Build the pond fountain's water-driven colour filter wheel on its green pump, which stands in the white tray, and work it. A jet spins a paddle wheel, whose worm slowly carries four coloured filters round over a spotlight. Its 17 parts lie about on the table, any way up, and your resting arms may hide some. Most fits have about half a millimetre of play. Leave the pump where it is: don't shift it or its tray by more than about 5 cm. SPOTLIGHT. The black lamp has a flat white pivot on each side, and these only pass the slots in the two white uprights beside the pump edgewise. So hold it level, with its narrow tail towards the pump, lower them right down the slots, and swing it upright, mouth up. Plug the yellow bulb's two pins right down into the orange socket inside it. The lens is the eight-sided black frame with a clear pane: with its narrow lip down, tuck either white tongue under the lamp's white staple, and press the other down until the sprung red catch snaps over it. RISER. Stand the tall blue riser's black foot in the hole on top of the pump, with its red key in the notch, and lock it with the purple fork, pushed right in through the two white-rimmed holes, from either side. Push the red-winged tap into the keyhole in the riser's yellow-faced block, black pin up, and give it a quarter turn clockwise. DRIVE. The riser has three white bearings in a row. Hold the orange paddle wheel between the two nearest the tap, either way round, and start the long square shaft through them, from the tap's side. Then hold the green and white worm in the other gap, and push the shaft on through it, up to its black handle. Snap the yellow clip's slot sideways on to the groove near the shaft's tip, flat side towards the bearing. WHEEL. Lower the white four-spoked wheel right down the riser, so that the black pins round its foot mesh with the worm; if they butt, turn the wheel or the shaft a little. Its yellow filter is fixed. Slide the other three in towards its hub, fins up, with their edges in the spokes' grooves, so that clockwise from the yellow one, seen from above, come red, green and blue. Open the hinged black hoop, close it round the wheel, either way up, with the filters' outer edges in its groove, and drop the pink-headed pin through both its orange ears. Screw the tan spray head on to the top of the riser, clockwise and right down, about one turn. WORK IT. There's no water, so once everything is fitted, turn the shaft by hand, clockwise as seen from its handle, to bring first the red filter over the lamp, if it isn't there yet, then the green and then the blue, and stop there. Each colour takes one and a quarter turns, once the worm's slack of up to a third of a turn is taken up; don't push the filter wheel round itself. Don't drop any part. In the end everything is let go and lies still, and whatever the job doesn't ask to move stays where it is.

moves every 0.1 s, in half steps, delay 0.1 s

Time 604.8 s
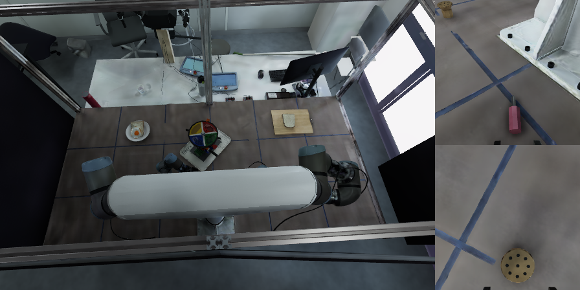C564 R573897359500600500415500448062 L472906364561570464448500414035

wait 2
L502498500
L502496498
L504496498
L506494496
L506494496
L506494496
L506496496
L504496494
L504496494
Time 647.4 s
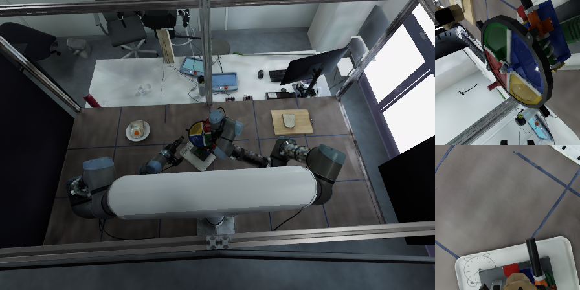C564 R503834418502600500422502438043 L446823418540542581438578490022

R462494536 L494496492500502496500
R462494536 L495498490
R462494536 L495498490500502496500
R462494536500498502490 L496498492
R462496536 L498498494
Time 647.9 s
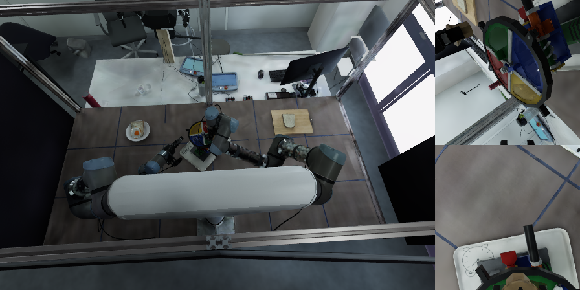C564 R497833423502600500423502437043 L445822417541541581439579491022

R462498536
R462498536500498502490
R462498536
R462498536
R464500536500496500490
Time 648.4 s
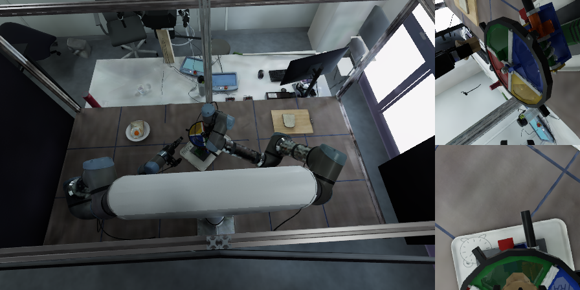C564 R491833428502600500423501436043 L445822417542541581440579491022

R464500536
R472500528
R474500527
R475500525
R475502525
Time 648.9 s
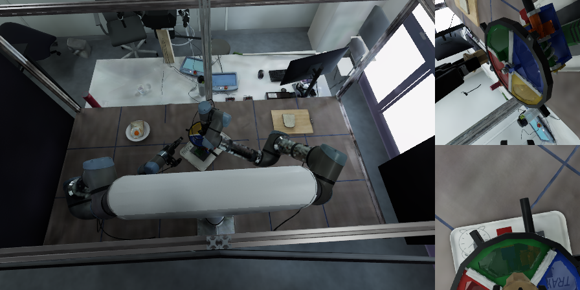C564 R487834432502600500424502435043 L445822417542541581440579491022

R475502525500498502490
R477502523
R479502523
R481500521
R483500519
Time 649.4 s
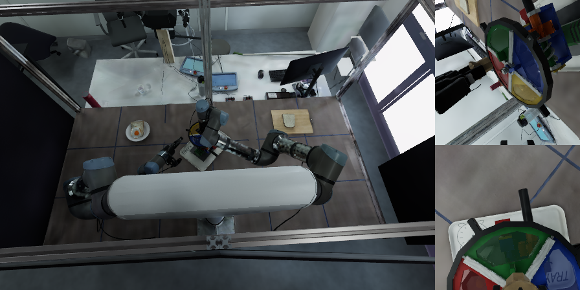C564 R484834435501600500425501434043 L445822417542541581440579491022

R485500517
R485500515
R487500515
R487500513
R489500513
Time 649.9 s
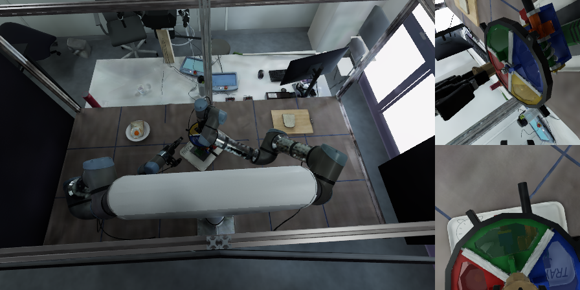C564 R481835437501600500425501434043 L445822417542541581440579491022

R491500512
R491498512
R491498510
R493498510500498502490
R493498510
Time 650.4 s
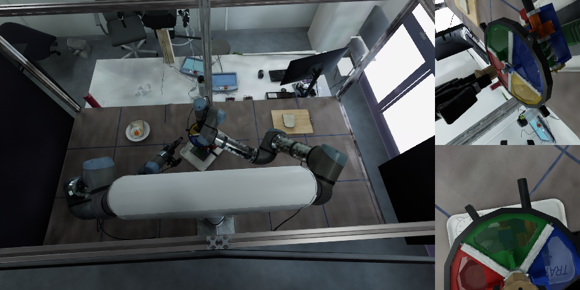C564 R480835438501600500425501434043 L445822417542541581440579491022

R493498510
R493498510
R493500510
R493500510
R493500510
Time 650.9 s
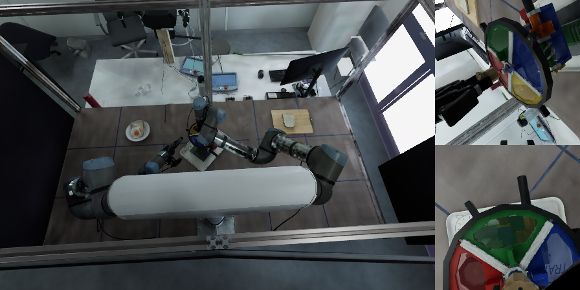C564 R479835439501600500425500434043 L445822417542541581440579491022

R493498510
R493498510
R496498508
R496498506
R498498506
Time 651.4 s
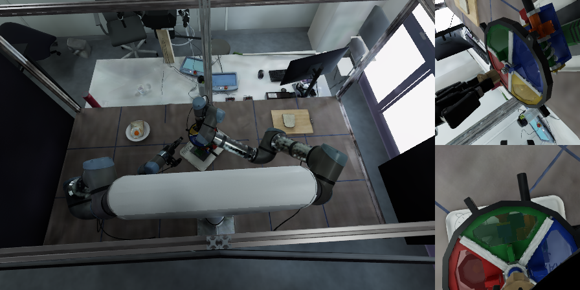C564 R479835439501600500425500434043 L445822417542541581440579491022

R498498504
R500498504
R500498504
hold
hold
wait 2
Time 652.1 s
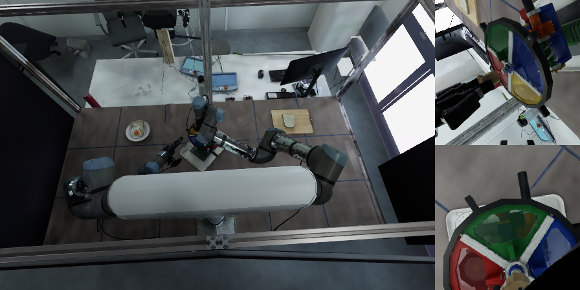C564 R478835440500600500425500434043 L445822417542541581440579491022

hold
R500502498
R500504498
R500506498
R500508498
R500510498
R500512498
R502514498
R502514498502500500490
R502514498
R502514498
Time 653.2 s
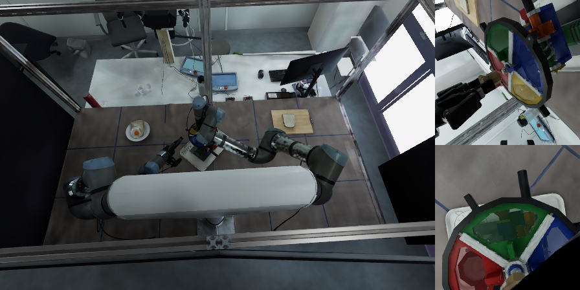C564 R478836440500600500425500434043 L445822417542541581440579491022

R500512496
R500512496
R502512496
R502514496
R502514496
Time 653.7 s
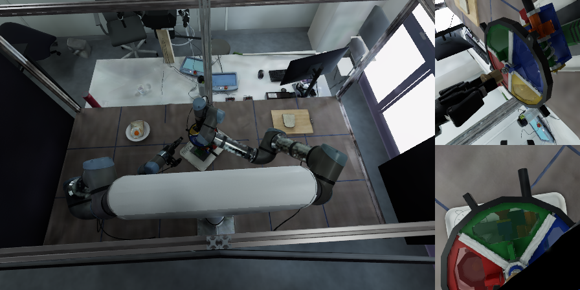C564 R478837440500600501425501433043 L445822417542541581440579491022

R502512498
R500512498
R500512498
R502512498
R502514498
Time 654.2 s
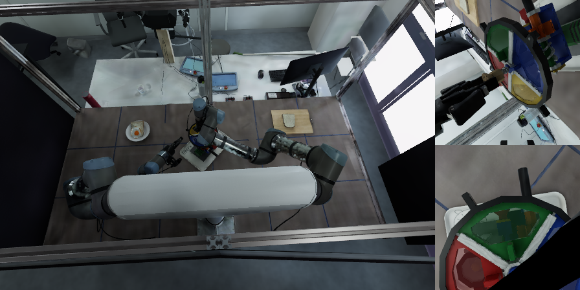C564 R478838440500600501425500433043 L445822417542541581440579491022

R502514498
R502514498
R502514498
R502514498
R502516498
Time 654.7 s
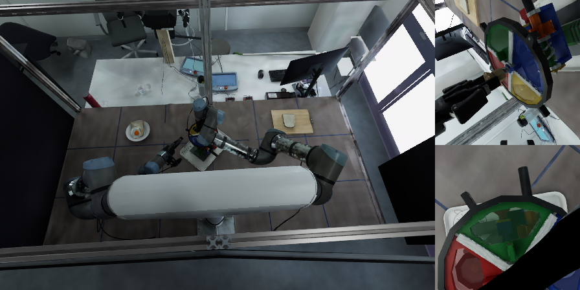C564 R478839440500600501425500433043 L445822417542541581440579491022

R502516498
R502516498
R502516496
R502514496
R500500500
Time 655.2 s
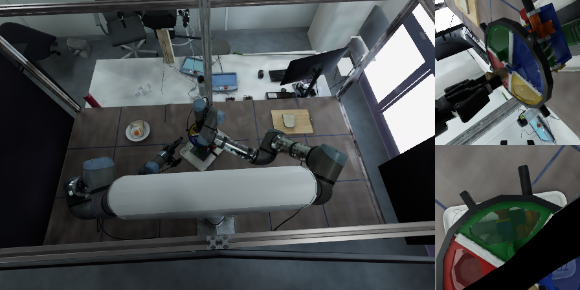C564 R478840440499600501425500433043 L445822417542541581440579491022

hold
R500498500
R500496500
hold
hold
